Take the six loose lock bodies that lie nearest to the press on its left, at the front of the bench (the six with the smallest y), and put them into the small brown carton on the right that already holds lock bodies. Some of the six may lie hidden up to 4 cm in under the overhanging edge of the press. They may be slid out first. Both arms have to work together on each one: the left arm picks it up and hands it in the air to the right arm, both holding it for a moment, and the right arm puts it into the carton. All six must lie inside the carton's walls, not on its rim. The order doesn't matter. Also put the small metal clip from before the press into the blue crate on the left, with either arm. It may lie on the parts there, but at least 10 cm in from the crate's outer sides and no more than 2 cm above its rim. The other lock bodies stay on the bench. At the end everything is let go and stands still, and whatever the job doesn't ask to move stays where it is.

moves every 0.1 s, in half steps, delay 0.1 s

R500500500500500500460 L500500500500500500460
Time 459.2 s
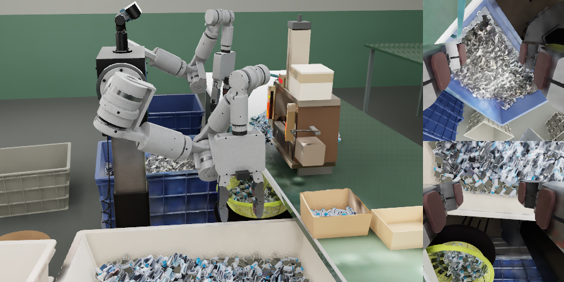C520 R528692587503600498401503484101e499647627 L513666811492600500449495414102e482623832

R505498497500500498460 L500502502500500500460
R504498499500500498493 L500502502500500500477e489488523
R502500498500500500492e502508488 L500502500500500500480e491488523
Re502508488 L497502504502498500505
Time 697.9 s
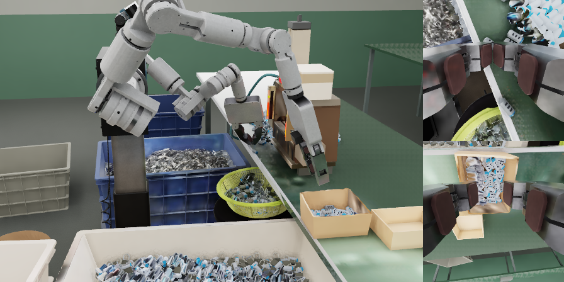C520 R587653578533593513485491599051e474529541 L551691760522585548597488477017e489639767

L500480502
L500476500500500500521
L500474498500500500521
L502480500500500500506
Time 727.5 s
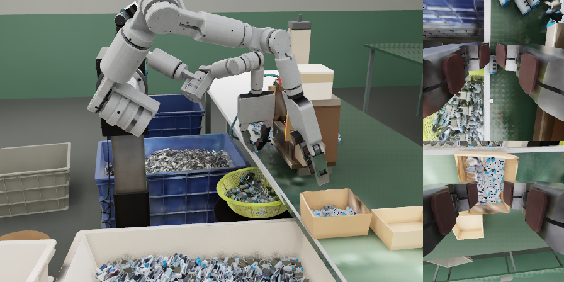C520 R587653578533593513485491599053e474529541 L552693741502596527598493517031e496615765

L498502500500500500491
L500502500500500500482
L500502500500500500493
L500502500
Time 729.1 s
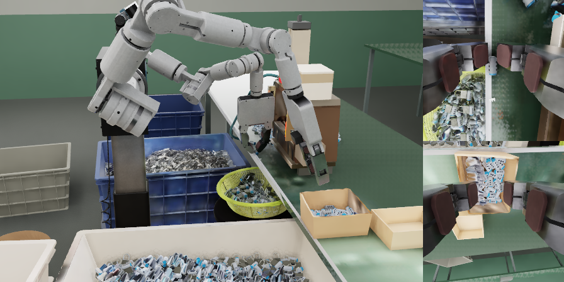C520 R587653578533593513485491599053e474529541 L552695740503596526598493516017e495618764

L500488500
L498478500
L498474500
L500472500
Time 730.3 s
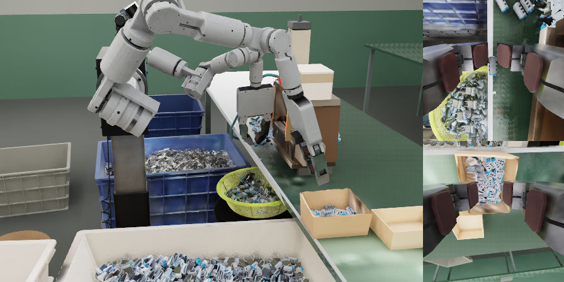C520 R587653578533593513485491599052e474529541 L551685740502596527599494516017e496611764

hold
hold
hold
hold
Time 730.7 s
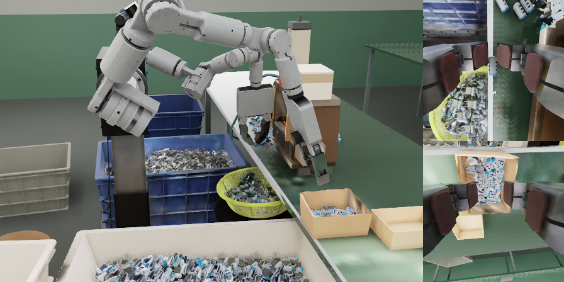C520 R587653578533593513485491599052e474529541 L551685740502596527599494516017e496611764

hold
hold
hold
hold
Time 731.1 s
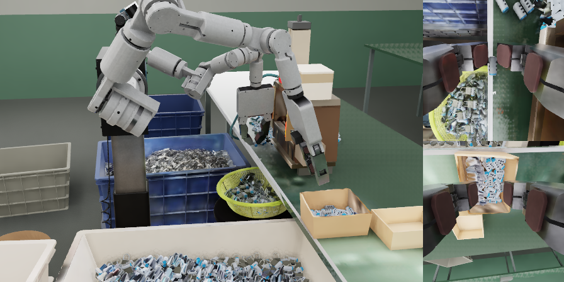C520 R587653578533593513485491599051e474529541 L551685740502596527599494516017e496611764

hold
hold
hold
hold
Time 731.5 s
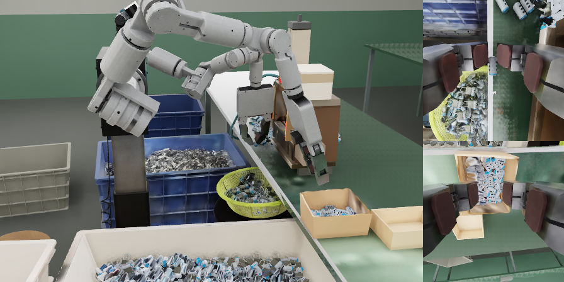C520 R587653578533593513485491599051e474529541 L551685740502596527599494516017e496611764

hold
hold
hold
hold
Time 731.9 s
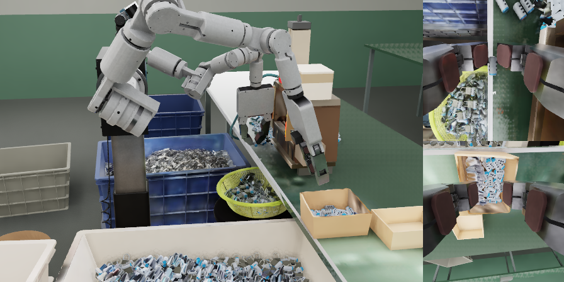C520 R587653578533593513485491599052e474529541 L551685740502596527599494516017e496611764

hold
hold
hold
Le500494500
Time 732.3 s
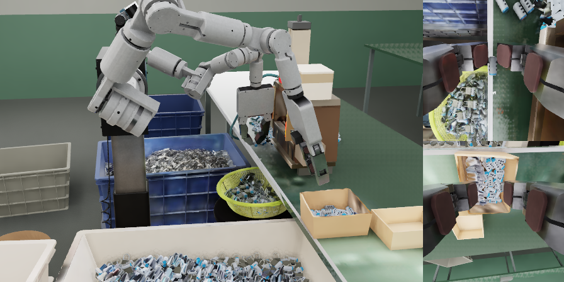C520 R587653578533593513485491599052e474529541 L551685740502596527599494516017e496611764

L503500496500506502500e502496502
L505500495498514502500e500500502
L503502490495520503500e501508506
L504502488495526505500e501508508
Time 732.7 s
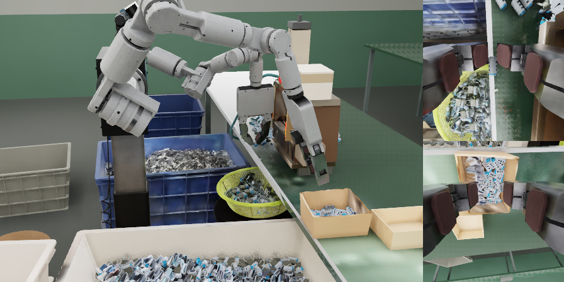C520 R587653578533593513485491599051e474529541 L551684738503597525600495509017e496611765

L506500487493530503500e501510510
L509502483492534503500e500514512
L511502483493538503500e500514512
L511498483493542503500e500512512
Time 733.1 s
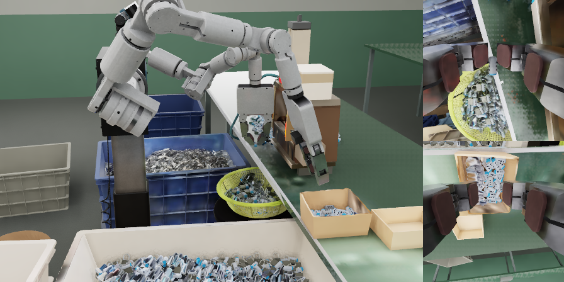C520 R587653578533593513485491599051e474529541 L553684735505598520599498484017e496613767

L511496481492546503500e500516514
L511496481492548501500e500518516
L511496481492548501500e499518518
L511494483492548499500e500516516
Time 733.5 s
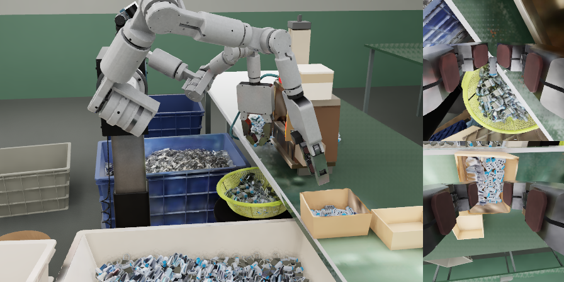C520 R587653578533593513485491599052e474529541 L555683731509599512587498450017e496616770

L512492484494550497500e497520518
L512492484495552495500e498518516
L512488484495550495500e497518518
L512488488495546493500e498516516
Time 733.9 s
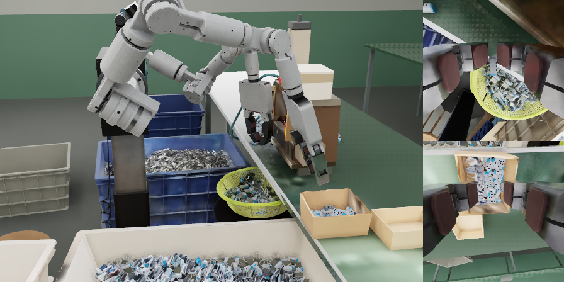C520 R587653578533593513485491599052e474529541 L558681728514599502561493421017e496620773

L512488490495546491500e497520518
L509488491497544492500e498516516
L509488491499540492500e498512512
L509488493499538492500e496512512
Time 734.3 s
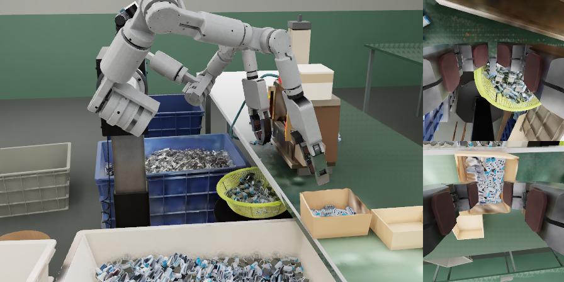C520 R587653578533593513485491599051e474529541 L561679725520598494529488405017e495624777

L509488495499534492500e496512512
L508488497499528492500e496512512
L507490497499524492500e497510510
L504492499501520494500e499508508
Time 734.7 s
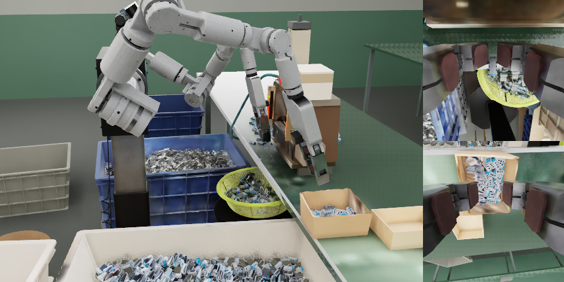C520 R587653578533593513485491599052e474529541 L563676724524596488504487401017e495626779

L502494498501514496500e499504504
L502496498500508498500e499502504
Le500502502
hold
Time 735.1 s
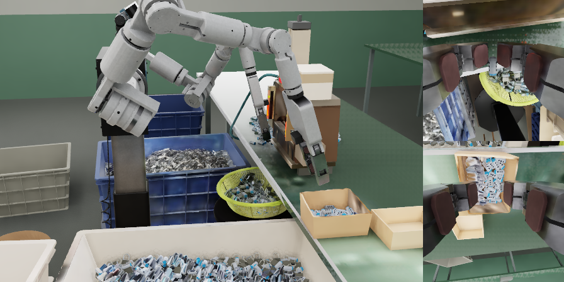C520 R587653578533593513485491599052e474529541 L563675724525596486495487401017e494628780

hold
hold
hold
hold
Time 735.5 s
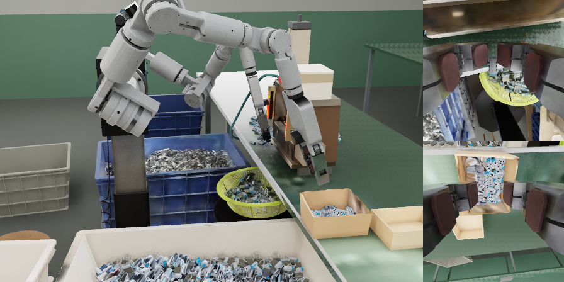C520 R587653578533593513485491599051e474529541 L563675724525596486495487401017e494628780

hold
hold
hold
hold
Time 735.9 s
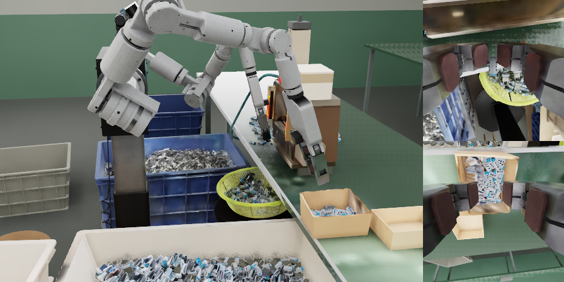C520 R587653578533593513485491599051e474529541 L563675724525596486495487401017e494628780

hold
hold
hold
hold
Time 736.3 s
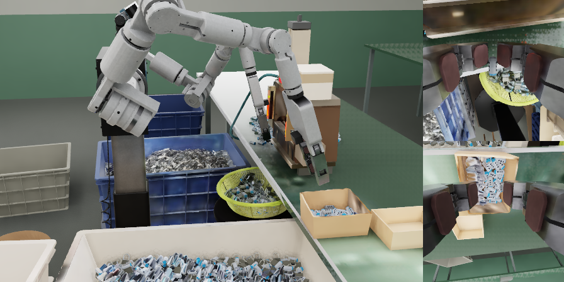C520 R587653578533593513485491599053e474529541 L563675724525596486495487401017e494628780

hold
hold
hold
hold
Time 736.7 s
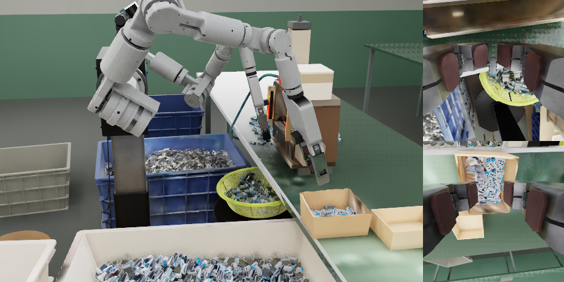C520 R587653578533593513485491599052e474529541 L563675724525596486495487401017e494628780

hold
hold
hold
hold
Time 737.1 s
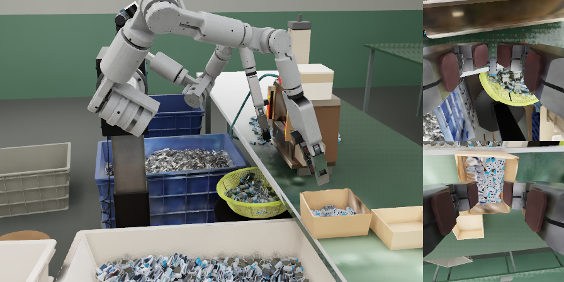C520 R587653578533593513485491599051e474529541 L563675724525596486495487401017e494628780

hold
hold
hold
hold
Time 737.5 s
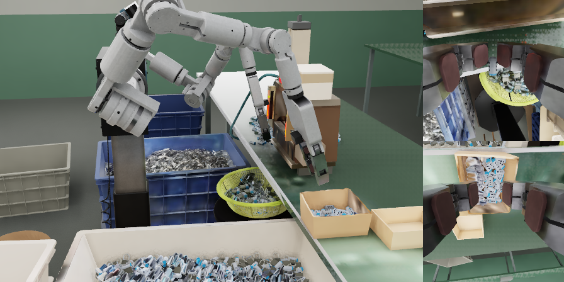C520 R587653578533593513485491599052e474529541 L563675724525596486495487401017e494628780

hold
hold
R496506512502498500500e504502501
R491524545505490505500e518508503
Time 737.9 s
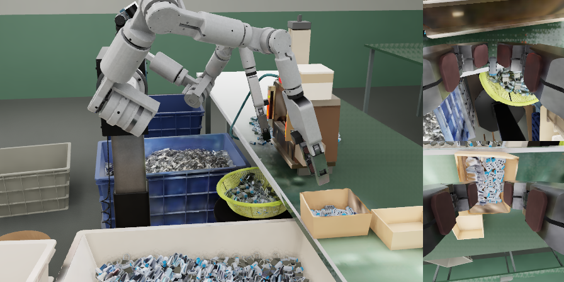C520 R587653578533593513485491598052e475529541 L563675724525596486495487401017e494628780

R481546590513482510500e539520508
R469566633518476513500e555530512
R456578665524472514500e566540516
R439582695532468517500e578552517
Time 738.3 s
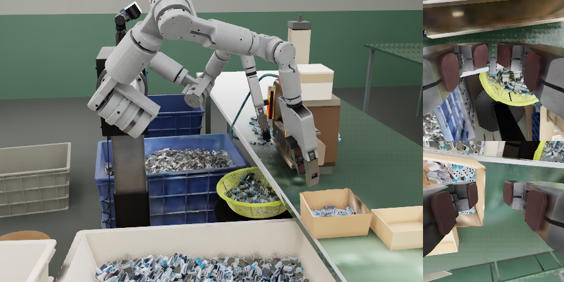C520 R581664601523593528471479593051e483534542 L563675724525596486495487401017e494628780

R424578713538466518500e586566521
R414566728544470517500e588580521
R407552733548474517500e586594521
R406534727552478518500e583606524
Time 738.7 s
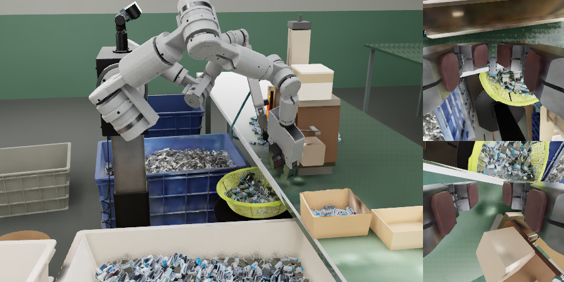C520 R565678648502581558455449573051e501549546 L563675724525596486495487401017e494628780

R415514712552486516500e573614523
R427500696552494518500e564622519
R449488672548502515500e552626520
R468482651546510515500e540626516
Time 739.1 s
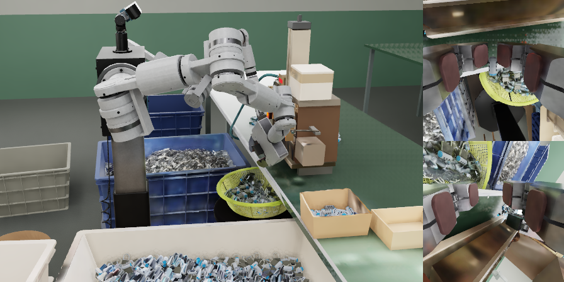C520 R549679693489552585456421543052e515573551 L563675724525596486495487401017e494628780

R484480625540514514500e528622516
R500488599534516515500e518616515
R515492575529518512500e508606511
R520502554523518511500e501590508
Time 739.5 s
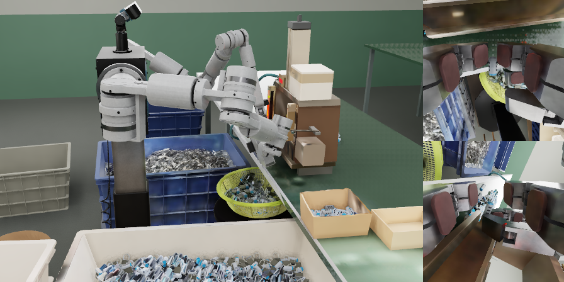C520 R548675718495525597467408522052e521597554 L563675724525596486495487401017e494628780

R521506537515516510500e497572508
R517510523509512507500e495552503
R508506511505506505500e497530504
R503502505e500512502
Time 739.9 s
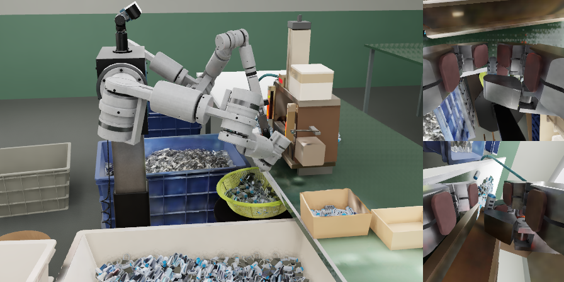C520 R552676726504515599474405515051e521610555 L563675724525596486495487401017e494628780

hold
hold
hold
hold
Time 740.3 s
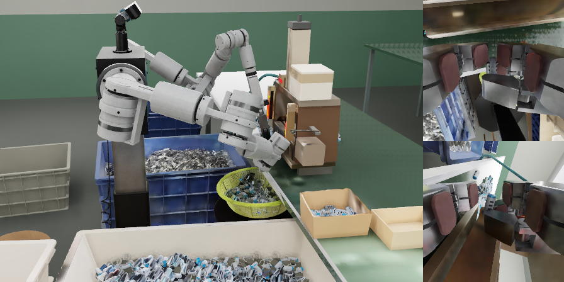C520 R552676726505514599475404515052e520612555 L563675724525596486495487401017e494628780

hold
hold
hold
hold
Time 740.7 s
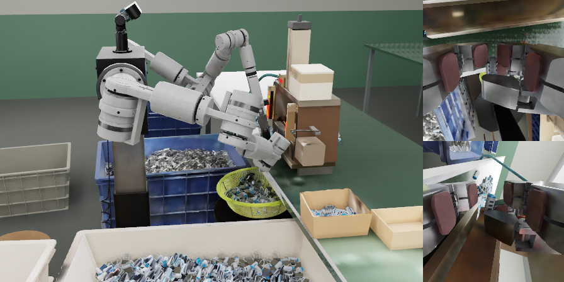C520 R552676726505514599475404515053e520612555 L563675724525596486495487401017e494628780

hold
hold
hold
hold
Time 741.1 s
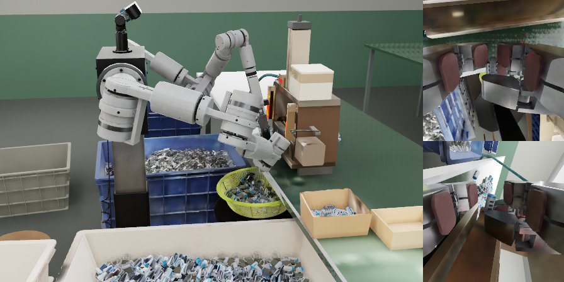C520 R552676726505514599475404515052e520612555 L563675724525596486495487401017e494628780

hold
hold
hold
hold
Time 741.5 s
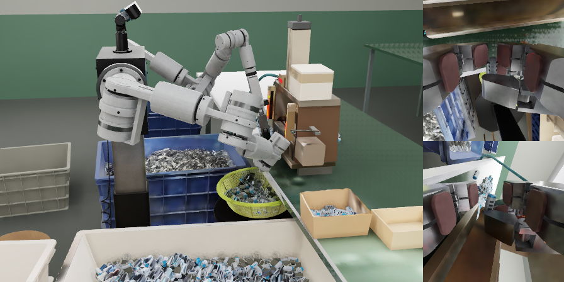C520 R552676726505514599475404515051e520612555 L563675724525596486495487401017e494628780

hold
hold
hold
hold
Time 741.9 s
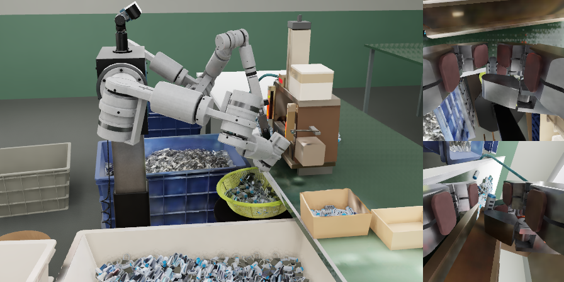C520 R552676726505514599475404515052e520612555 L563675724525596486495487401017e494628780

hold
hold
hold
hold
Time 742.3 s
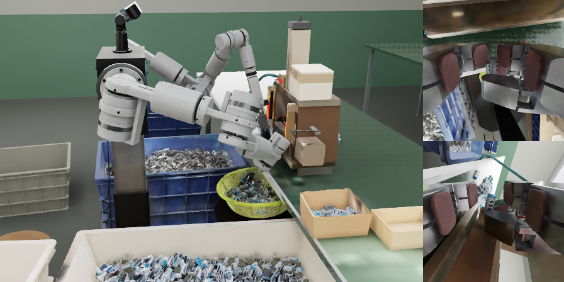C520 R552676726505514599475404515053e520612555 L563675724525596486495487401017e494628780

hold
hold
R506494501
R512488502
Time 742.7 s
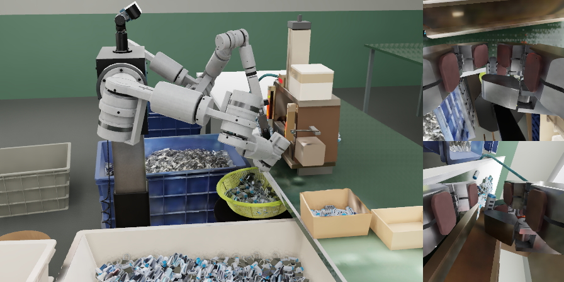C520 R552676726505514599475404515051e521611555 L563675724525596486495487401017e494628780

R508492501500500500491
R502498500500500500491
R500500500500500500491
R500500500500500500491
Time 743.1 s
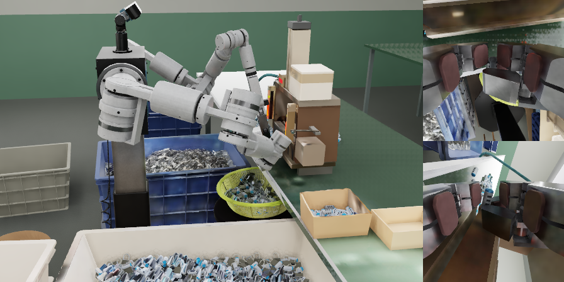C520 R554675726505514599475404515033e521610556 L563675724525596486495487401017e494627780

R500500502500500500496
R500500502500500500495
R500500502500500500494
R500500500500500500494
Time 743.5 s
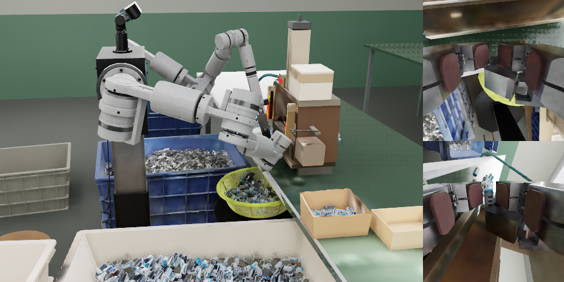C520 R554675726505515599475404516020e521611556 L563674723526596485495486401017e494627780

hold
hold
hold
hold
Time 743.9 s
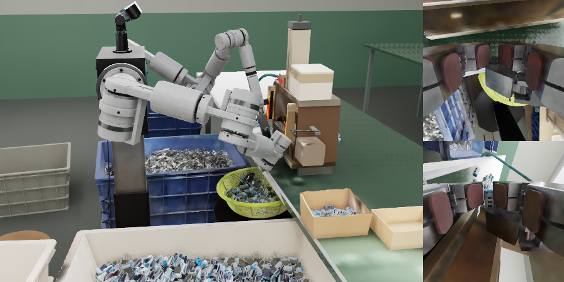C520 R554675726505515599475404516017e521611556 L564674723526596486495487401017e494627780

hold
hold
L500500500500500500521
L500500500500500500521
L500498500500500500506
